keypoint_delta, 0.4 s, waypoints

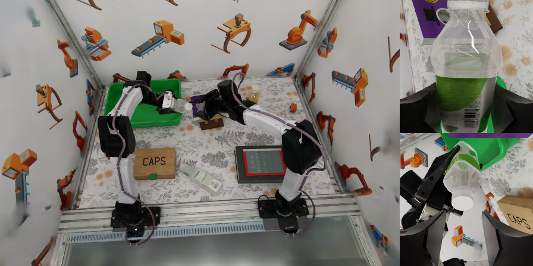R -39 741 588, -71 50 50, 24 83 -50, 49. L -132 807 649, 85 51 10, -19 48 -86, 55. Camera 950, -2 85 52, 100 2 0

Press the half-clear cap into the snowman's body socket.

R483509509502496508503504504 L500500500501497504499502496
